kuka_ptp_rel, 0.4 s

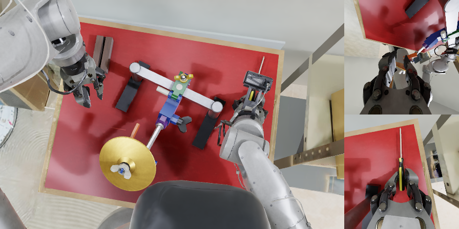R joints -74 -71 53 -100 -76 50 52, 460 -159 21, 67 -13 -73, -19 -98 -1, 16. L joints -41 -59 65 -82 -80 32 -68, 373 236 209, -39 -26 -88, 46 -89 6, 17. Camera 179 26 1255, 16 2 -99, 13 -99 0

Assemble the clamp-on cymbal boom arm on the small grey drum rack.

R: PTP_REL {A1 -1.89, A2 -2.61, A3 3.04, A4 0.07, A5 -3.77, A6 -3.24, A7 0.88}
R: GRIP(0.0)
L: GRIP(16.5)
